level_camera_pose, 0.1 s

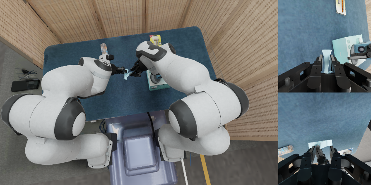R -51 882 422, -66 75 -4, -10 -14 -98, 34. L -113 917 439, 59 77 23, 80 -59 -6, 17. Camera 1074, 0 95 30, 100 1 0
R487721355434575496490486402034 L472729360559577523580441494017

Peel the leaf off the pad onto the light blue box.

R486722355432574496488484402034 L472730360559578523580441494000
